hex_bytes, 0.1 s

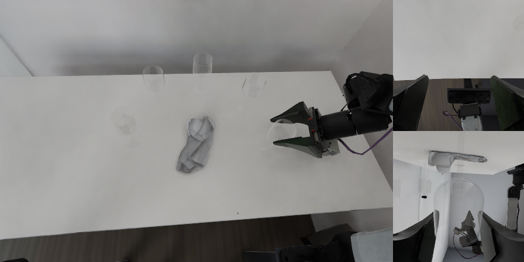R 214 447 247, -75 65 8, -6 6 -100, 56. L -371 264 198, -3 89 45, 100 0 7, 87. Camera 563, 3 88 48, 100 -4 0

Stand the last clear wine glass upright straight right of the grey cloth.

800800800800800800BFA800800800800800800000
